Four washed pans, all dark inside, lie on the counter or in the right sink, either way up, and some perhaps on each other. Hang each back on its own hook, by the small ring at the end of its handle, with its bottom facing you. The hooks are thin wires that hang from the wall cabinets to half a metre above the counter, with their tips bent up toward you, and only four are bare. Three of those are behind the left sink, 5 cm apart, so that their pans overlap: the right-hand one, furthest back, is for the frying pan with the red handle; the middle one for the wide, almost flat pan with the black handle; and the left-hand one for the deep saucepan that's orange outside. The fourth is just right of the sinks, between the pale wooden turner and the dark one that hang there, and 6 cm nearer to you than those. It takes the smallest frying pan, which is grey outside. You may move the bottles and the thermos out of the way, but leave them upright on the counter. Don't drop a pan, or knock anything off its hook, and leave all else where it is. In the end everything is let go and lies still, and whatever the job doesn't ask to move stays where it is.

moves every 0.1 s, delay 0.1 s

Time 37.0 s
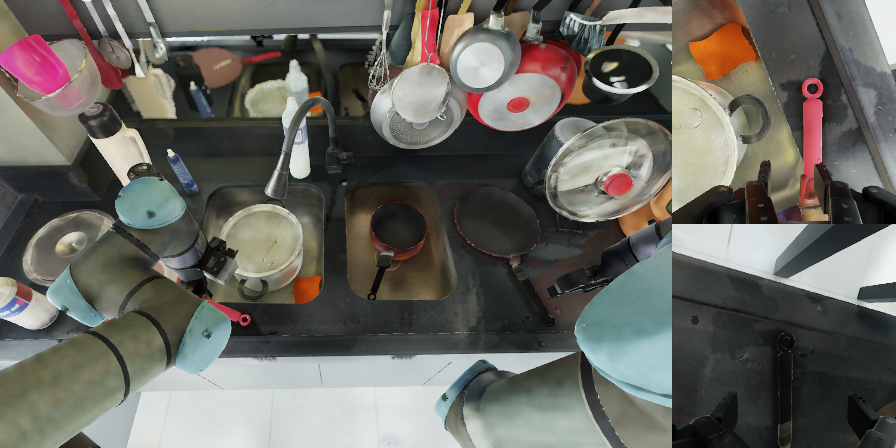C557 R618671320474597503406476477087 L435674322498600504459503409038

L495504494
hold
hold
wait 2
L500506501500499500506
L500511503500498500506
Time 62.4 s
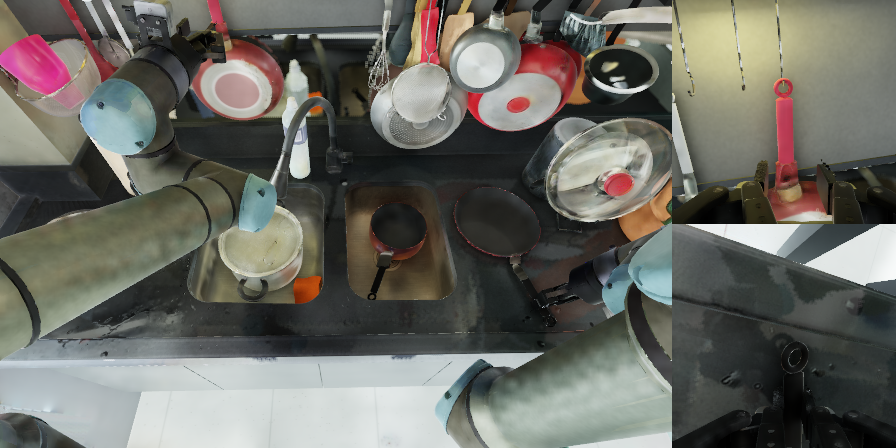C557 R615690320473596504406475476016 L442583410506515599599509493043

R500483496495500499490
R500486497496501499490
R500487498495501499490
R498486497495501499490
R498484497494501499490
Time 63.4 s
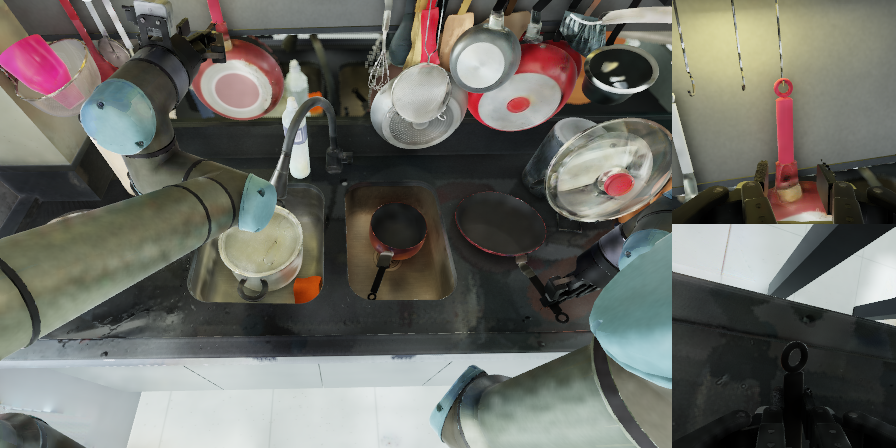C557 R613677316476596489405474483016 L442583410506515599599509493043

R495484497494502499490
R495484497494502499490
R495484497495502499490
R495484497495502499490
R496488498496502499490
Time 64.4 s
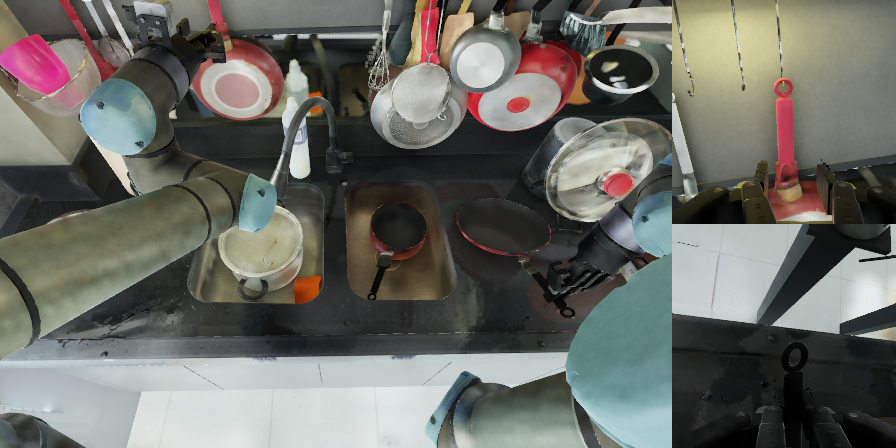C557 R608665314476594476404474494016 L442583410506515599599509493043

R493485498495503499490
R494488498496502500490
R493489500496503499490
R492488500495503500490
R491487500495504500490
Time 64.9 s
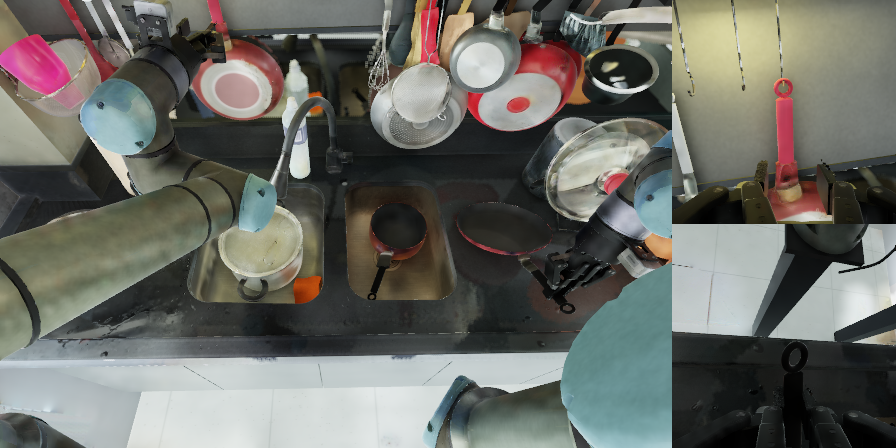C557 R604659313476592470403475500016 L442583410506515599599509493043

R491486500495504500490
R490487501495505500490
R490486501495504500490
R493491500496503500490
R493491501496503500490
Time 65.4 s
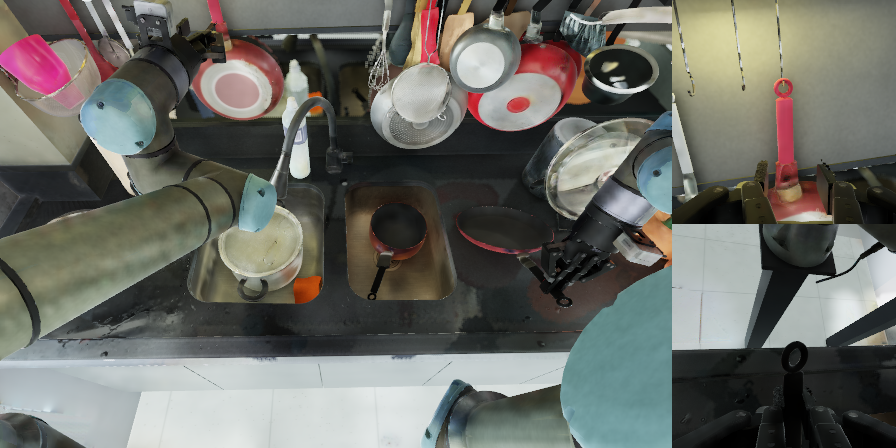C557 R600653313473589463404475509016 L442583410506515599599509493043

R491490502495504500490
R489487503495505500490
R489487503495505500490
R490488503495505500490
R490488503495505501490
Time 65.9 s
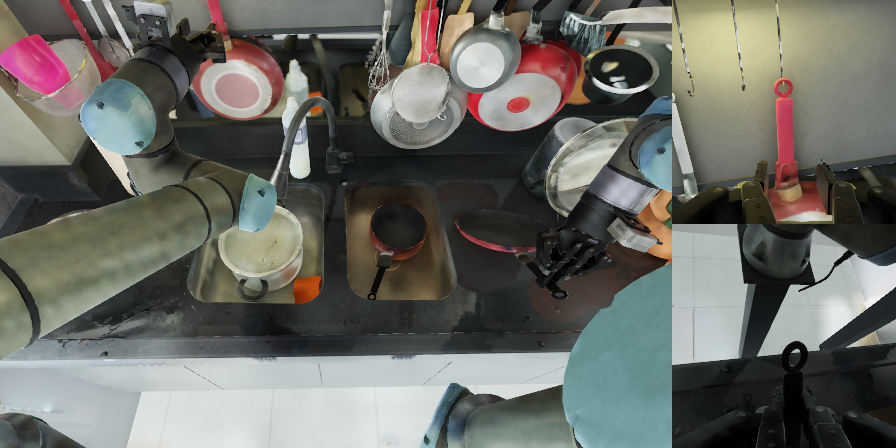C557 R596648314471586459405476517016 L442583410506515599599509493043

R490489503495505501490
R489488504495506501490
R489488505495506501490
R489488505495506501490
R489489505495506501490
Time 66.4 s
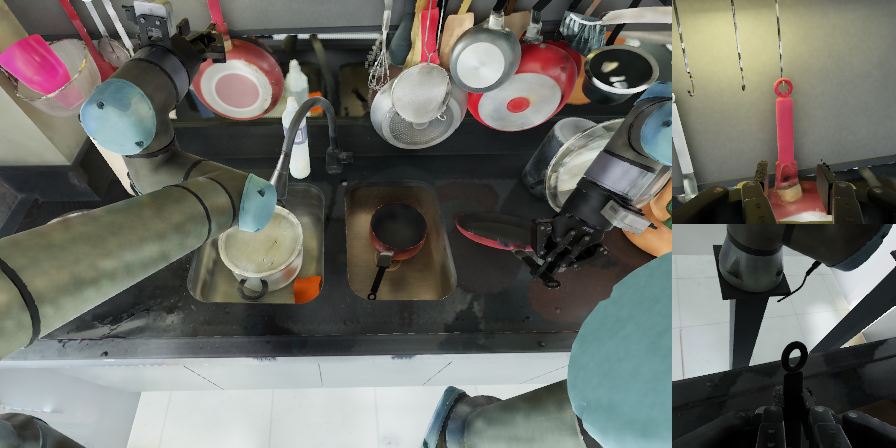C557 R591643316465582455407476528016 L442583410506515599599509493043

R491491504496504500490
R492491505496505501490
R492490506496505501490
R490489508495507502490
R490489507495507501490
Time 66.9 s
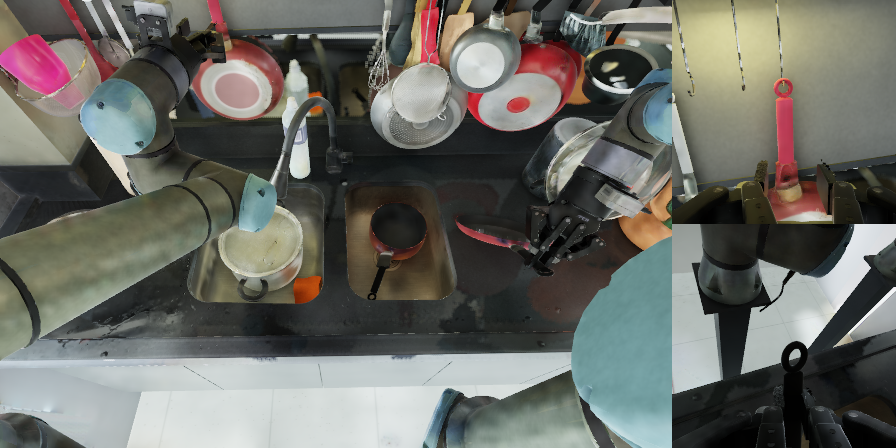C557 R586638319460578452410477538016 L442583410506515599599509493043

R490489507495507502490
R491489508495507502490
R491489510495507502490
R491489510495508502490
R491489510495508502490
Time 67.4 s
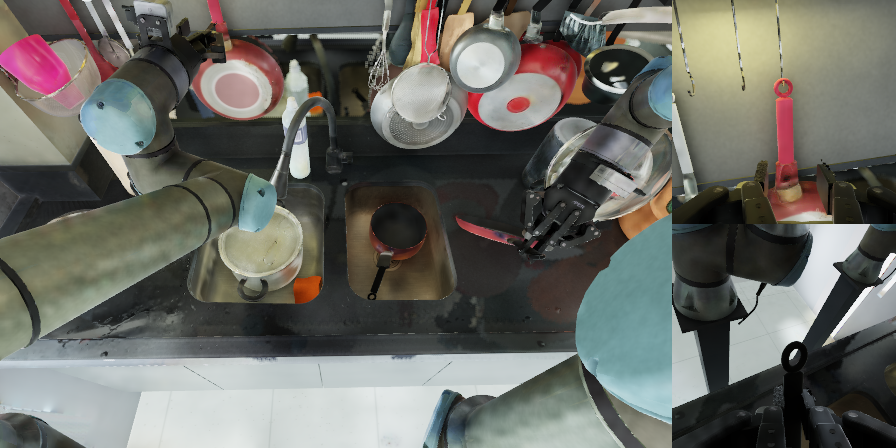C557 R582633322452573451416478550016 L442583410506515599599509493043

R493491508496507502490
R495491509496507502490
R495491509495508502490
R494490512495509503490
R494490512495509503490
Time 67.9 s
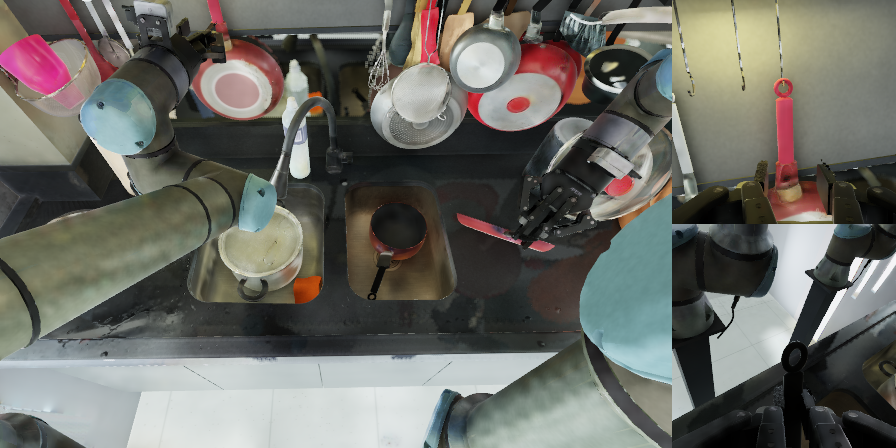C557 R579629326444568453423479561016 L442583410506515599599509493043

R496493508497506502490
R498493508497506502490
R498492510496507502490
R498490514495510503490
R498491512496509503490
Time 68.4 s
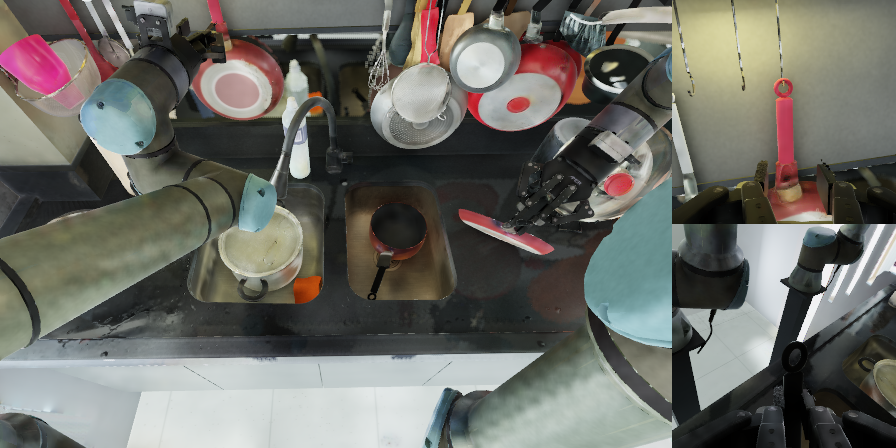C557 R577625331436563455432480571016 L442583410506515599599509493043

R499492512496510504490
R500491513496510504490
R501491514495511504490
R501492511496509503490
R502493511497509503490
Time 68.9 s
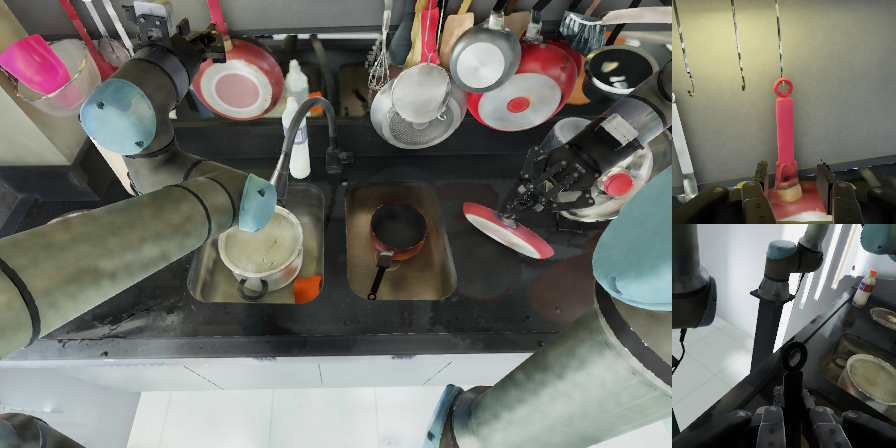C557 R577621337426556462445482582016 L442583410506515599599509493043

R504492512497510504490
R505491514496512505490
R504494510497509504490
R505495510497509503490
R507494510497510504490
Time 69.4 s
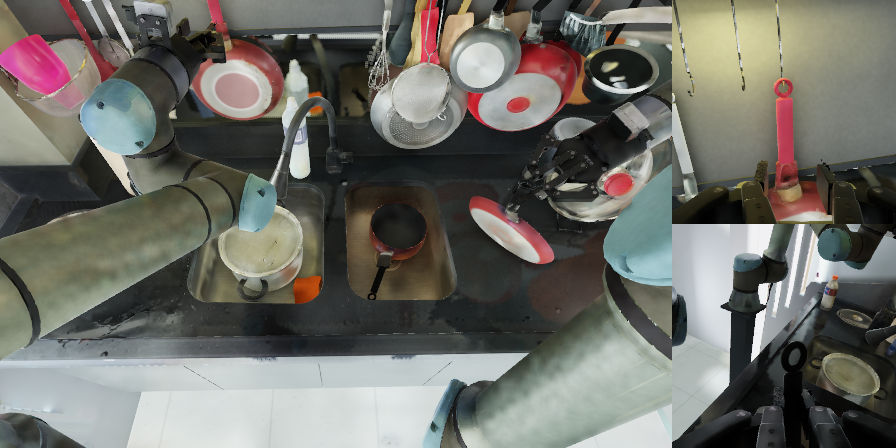C557 R578618342418549472459484590016 L442583410506515599599509493043

R509492513497513505490
R506495508498509504490
R507495508498509503490
R508495507498510504490
R512494510497513505490
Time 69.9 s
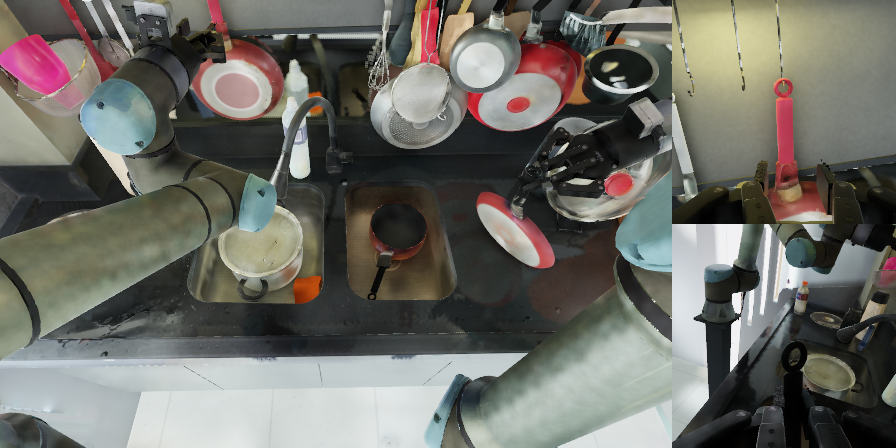C557 R582615347411542485477485596016 L442583410506515599599509493043

R508496506498508504490
R509496505498508504490
R510496505499509504490
R514495507499513505490
R509496504499509503490
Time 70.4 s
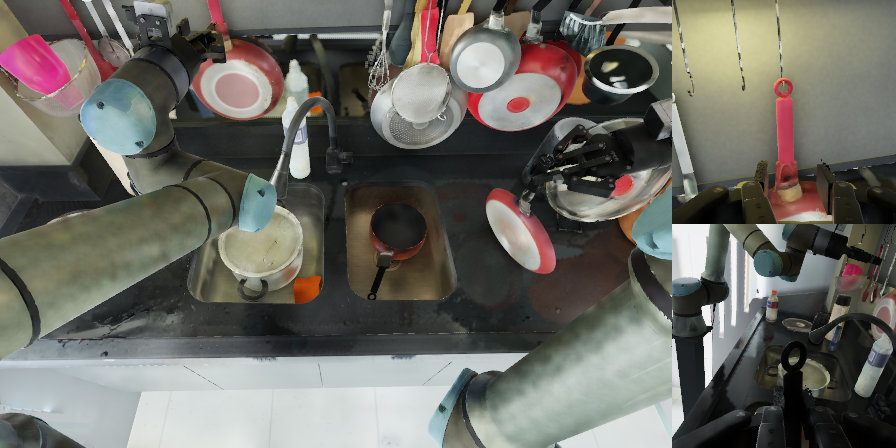C557 R586613349407536497492487599016 L442583410506515599599509493043

R510496503499509504490
R512496502499509504490
R515495503499512505490
R511496502499509503490
R509496501500508503490
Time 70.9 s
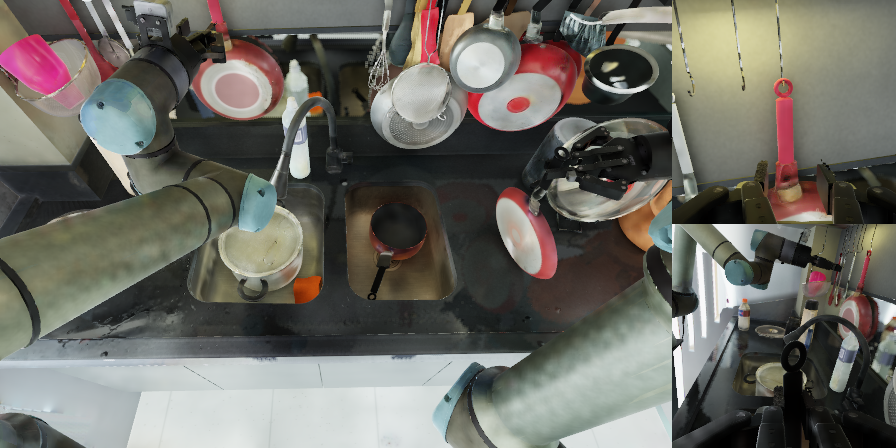C557 R592611351405530513510489599016 L442583410506515599599509493043

R509495500500507503490
R510494500500507503490
R509494500500507503490
R508495500500506502490
R507496499500506502490
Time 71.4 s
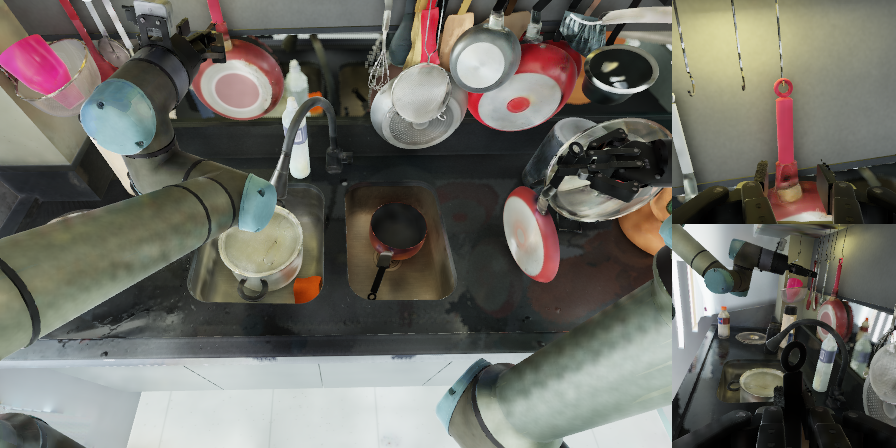C557 R596610351406526522520489597016 L442583410506515599599509493043

R505497500500503501490
R504497499500503502490
R504496499500503501490
R505497499500504502490
R505497499500504501490
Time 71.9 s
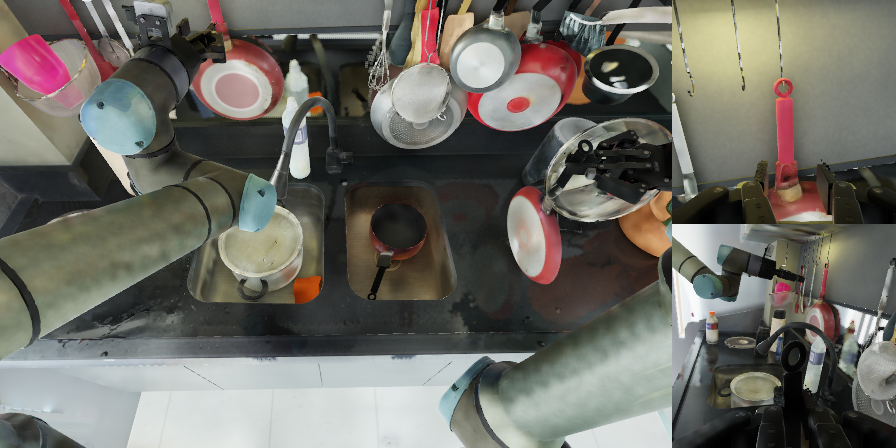C557 R599608351407524529527490596016 L442583410506515599599509493043

R504497499500503501490
R504497499500503501490
R503497499
R503498499500502501490
R502498499500502501490
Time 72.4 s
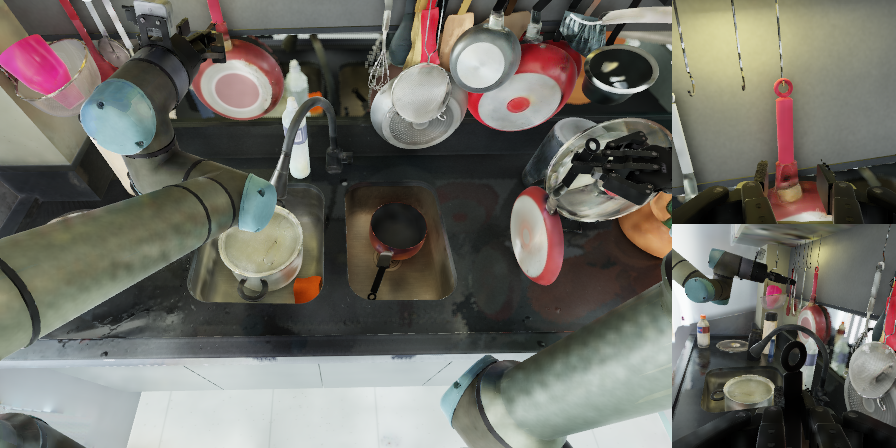C557 R600607351408522532531490595016 L442583410506515599599509493043

R503498499
R502498499500502500490
R502498499500502500490
R502498500
R503498500500502501490
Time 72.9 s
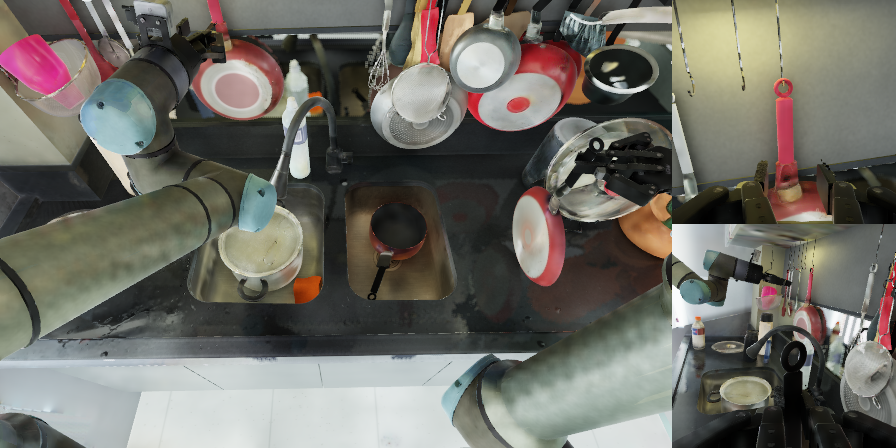C557 R601607351409521535533491594016 L442583410506515599599509493043

R503498499
R503498499501502501490
R502497499501502501490
R502497499
R502498499
